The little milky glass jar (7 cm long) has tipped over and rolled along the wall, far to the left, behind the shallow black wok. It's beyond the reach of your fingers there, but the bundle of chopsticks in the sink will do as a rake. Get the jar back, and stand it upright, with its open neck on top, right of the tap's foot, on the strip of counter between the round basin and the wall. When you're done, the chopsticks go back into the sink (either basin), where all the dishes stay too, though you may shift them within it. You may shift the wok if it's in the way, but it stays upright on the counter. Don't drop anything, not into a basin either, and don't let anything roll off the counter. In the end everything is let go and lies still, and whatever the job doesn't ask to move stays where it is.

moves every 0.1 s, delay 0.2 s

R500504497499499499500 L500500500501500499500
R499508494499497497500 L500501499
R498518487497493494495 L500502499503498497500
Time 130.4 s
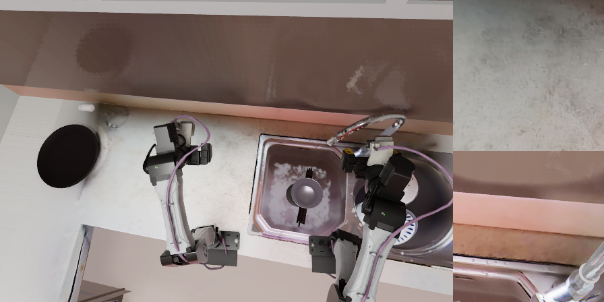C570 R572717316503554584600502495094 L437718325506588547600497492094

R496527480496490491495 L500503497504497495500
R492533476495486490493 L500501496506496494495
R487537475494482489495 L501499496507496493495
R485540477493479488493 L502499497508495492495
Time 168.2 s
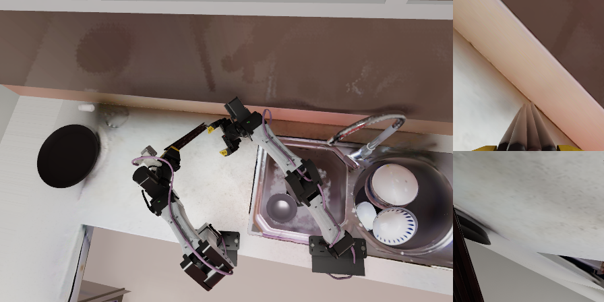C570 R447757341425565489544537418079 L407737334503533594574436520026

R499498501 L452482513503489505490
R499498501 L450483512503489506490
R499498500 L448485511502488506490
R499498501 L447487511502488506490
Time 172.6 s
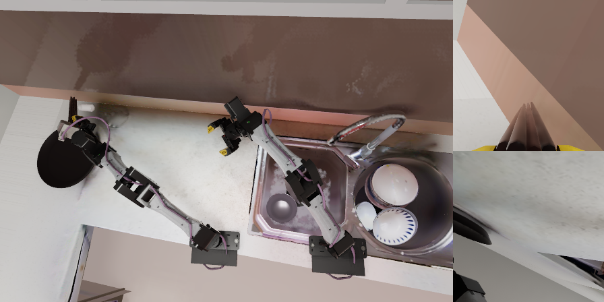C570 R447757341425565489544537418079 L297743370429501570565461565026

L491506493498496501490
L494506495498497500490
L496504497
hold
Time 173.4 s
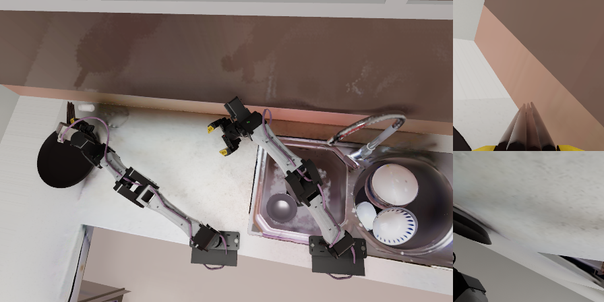C570 R447757341425565489544537418079 L294745368426502567562463570026

L501498501
L501497501
L501497501
L501497501
L501497501
L501498501
L501498501
L501498501
L501498500
L500498500
hold
L501498500
L500500501
L499503503
L497509506502499500490
L495516509
L494526511502498500490
L495534513
L495535513501498498490
L496531512501498498490
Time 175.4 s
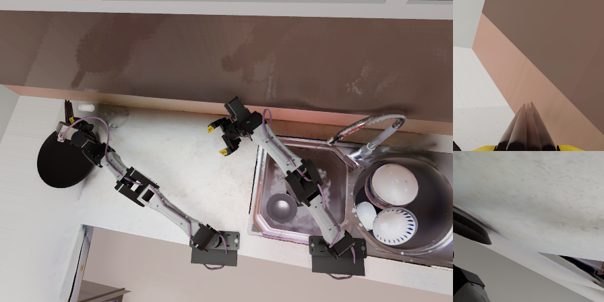C570 R447757341425565489544537418079 L292750371425499566562464569026

L496521508501498497490
L497514504501499496490
L499508500501500493490
L500506497501500490490
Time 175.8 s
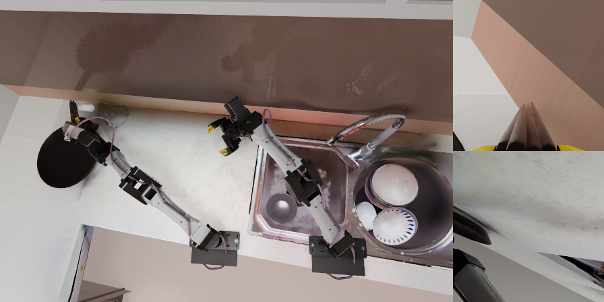C570 R447757341425565489544537418079 L292754374425498566562463569026

L501506495501501487490
L502502494501502485490
L504496494501503485490
L504492493500503484490
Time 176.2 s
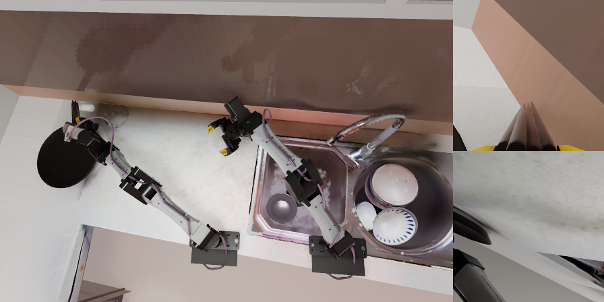C570 R447757341425565489544537418079 L292756374425503566559456568026

L504493489501505484490
L504495487502506484490
L504498484504508484490
L504501482505509483490
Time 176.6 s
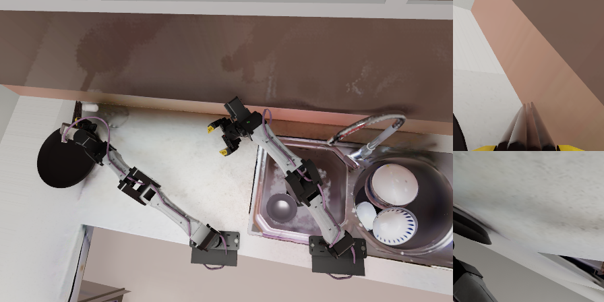C570 R447757341425565489544537418079 L291755371429511569556448565026

L505502482505510483490
L506502484506511483490
L510501487505511483490
L513502490505511482490
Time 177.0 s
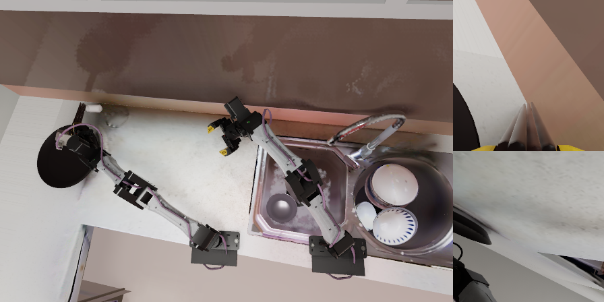C570 R447757341425565489544537418079 L290756366434514574553439559026

L518501492503511482490
L520501493503511482490
L522501493502511482490
L522501493501510482490
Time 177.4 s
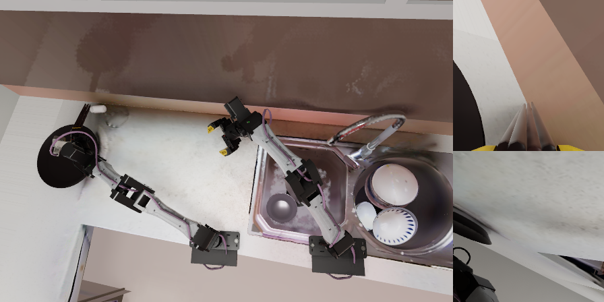C570 R447757341425565489544537418079 L291757362442518579549430552026

L521501492501510483490
L521502491500510483490
L520502490500510484490
L520503489500510484490
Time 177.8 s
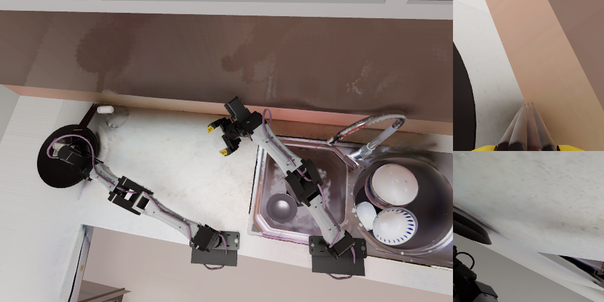C570 R447757341425565489544537418079 L294758361451523584545424547026

L520502489500510485490
L520503490499510485490
L519502493499509487490
L520502494499509487490
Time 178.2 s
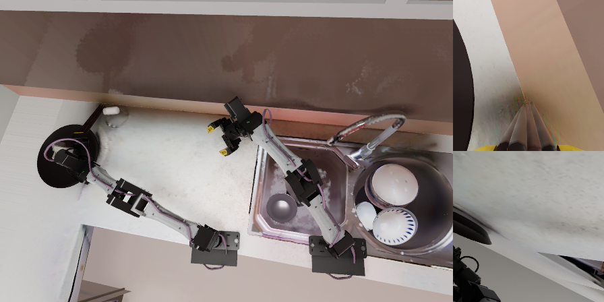C570 R447757341425565489544537418079 L296759358459526587541420544026

L520501494498509487490
L519500495498508488490
L517500495498508489490
L516499495498507491490
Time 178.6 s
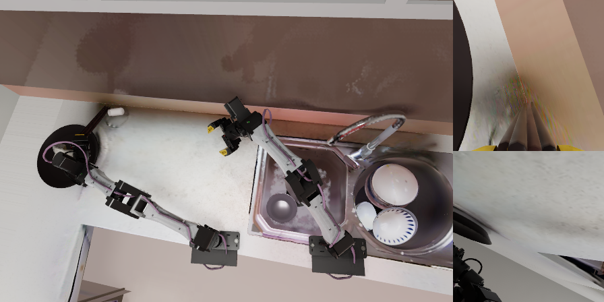C570 R447757341425565489544537418079 L298759357466529589537417541026

L514499496498506492490
L511499496498505494490
L510498496498504495490
L509499497499503495490
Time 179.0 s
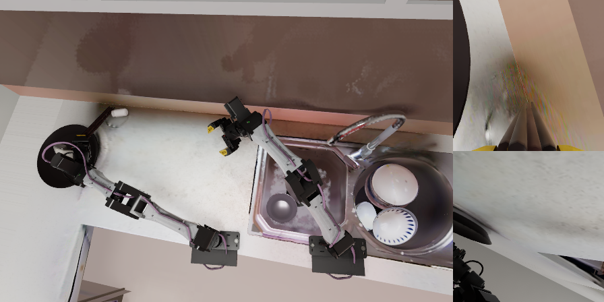C570 R447757341425565489544537418079 L300760356470531590535416541026

L509499497499503495490
L508499497499502496490
L507498498499502497490
L505498499
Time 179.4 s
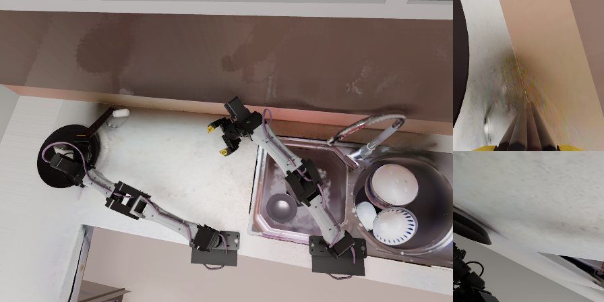C570 R447757341425565489544537419079 L301760356472532591534415540026

L503499499
hold
hold
hold
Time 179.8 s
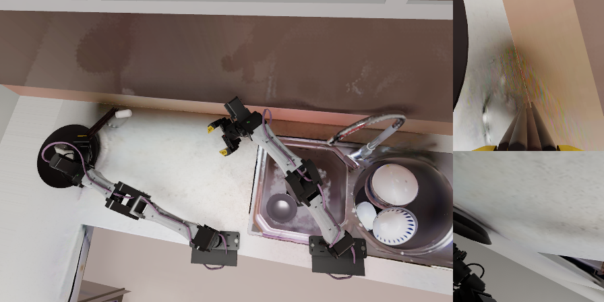C570 R447757341425565489544537419079 L302760355474533591533415541026

hold
hold
hold
L500499500500499499490
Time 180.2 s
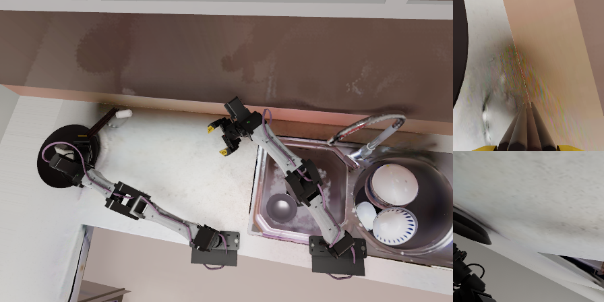C570 R447757341425565489544537419079 L303760355474533591533415541026

L501499500500499498490
L505498501498498494490
L508498502497497491490
L513497503496496489490
L515497503495496489490
L518496505495498492490
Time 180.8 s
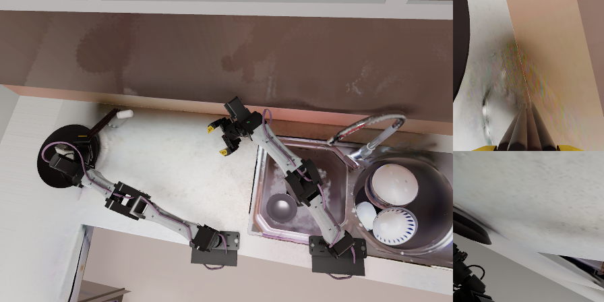C570 R447757341425565489544537419079 L304759355475536590528414543026

L522497508495500495490
L525500509495501497490
L525501509494502498490
L524498508493503500490
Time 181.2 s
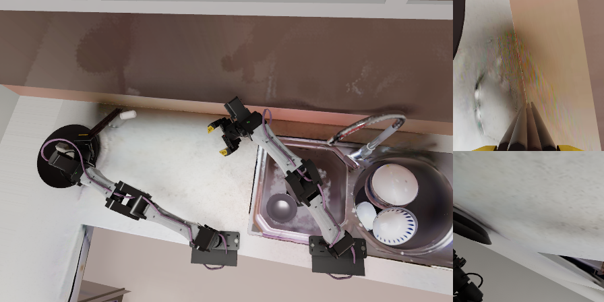C570 R447757341425565489544537419079 L310756355476541588524415546026

L523495507492503501490
L524494505491503501490
L525494505490503500490
L526496504489503500490
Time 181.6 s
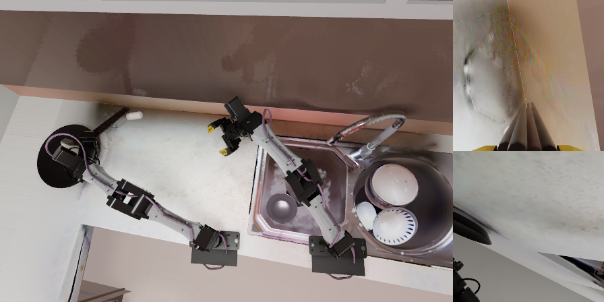C570 R447757341425565489544537419079 L316753357479545587527417549026

L527499503489503499490
L526503499490502499490
L525507495491502499490
L523510492493501498490
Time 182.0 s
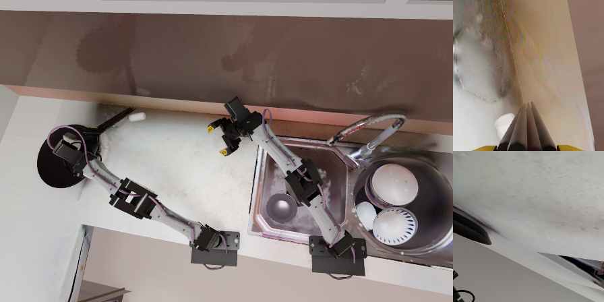C570 R447757341425565489544537419079 L325748358482550584531422553026

L519511492494501499490
L514510494495500499490
L510509496496500500490
L509507498497500501490
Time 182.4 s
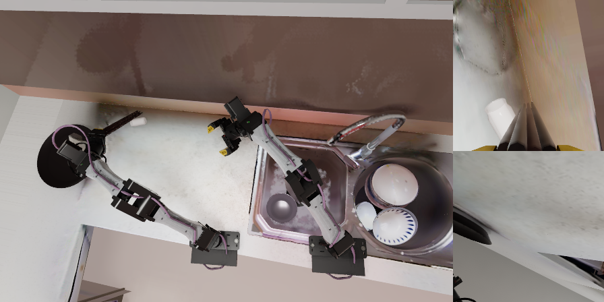C570 R447757341425565489544537419079 L330749355484554583531423556026

L509505498
L508504499498501501490
L504503501
L504502502
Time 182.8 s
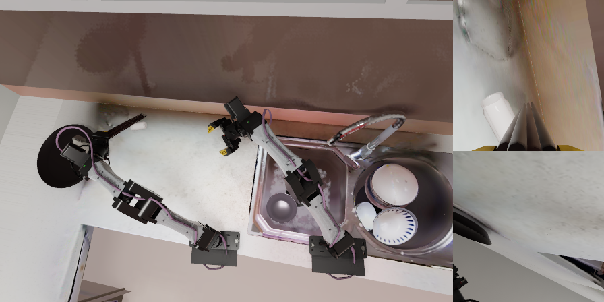C570 R447757341425565489544537419079 L334750352484555582531424557026

L506503501
L505503501
L503503502
L501503504
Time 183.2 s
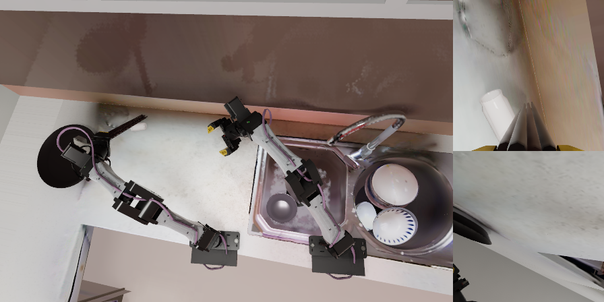C570 R447757341425565489544537419079 L335750352485555582531424557026

L501504504
L501504504
L501504504
L500504503
L499503502
L498503500
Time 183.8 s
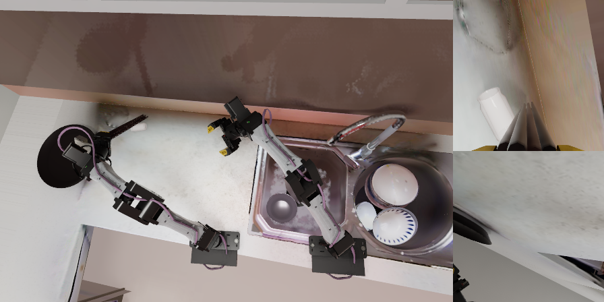C570 R447757341425565489544537419079 L336750353485555582532424557026

L498503500
L499503500
L499503500
L499502500
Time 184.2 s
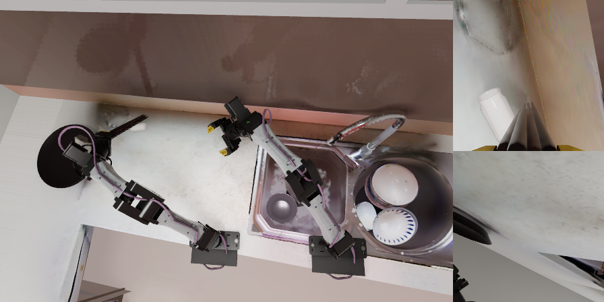C570 R447757341425565489544537419079 L335750353484556582532425557026

L499502500
L500502500
L500502500
L499502500
L499502500
L499502500
L500502500
hold
L500502500
hold
L500502501
L500502501
L499497499
L498492497
L497480494
L497468492
L498462488
L499462485
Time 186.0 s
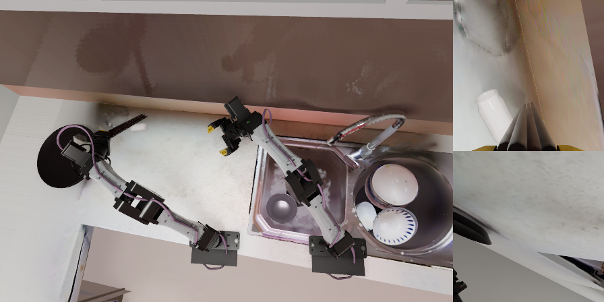C570 R447757341425565489544537419079 L335745353483555582534425557026

L511472484500503496490
L523480486500505494490
L538490488502508493490
L549486489504509494490
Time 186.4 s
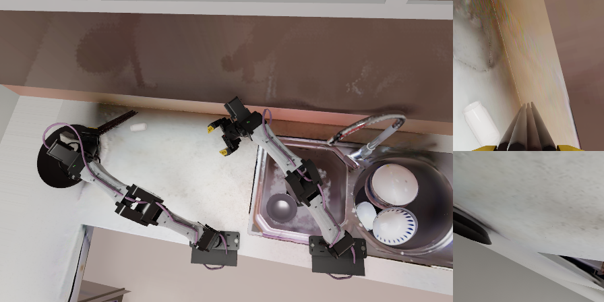C570 R447757341425565489544537419079 L334735349484554582535425556026

L555481489505510497490
L553474492507510501490
L551475494507510505490
L551480495507510506490
